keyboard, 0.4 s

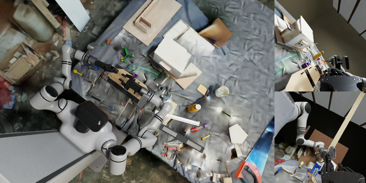R -88 1087 275, -82 -4 57, 50 -53 69, 31. L -135 1113 326, 92 9 -39, -15 -83 -54, 21. Camera 1321, 0 98 17, 100 0 0

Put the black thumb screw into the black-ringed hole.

R> r1 x1 L> d7 r11 s12 k3 l4 x21
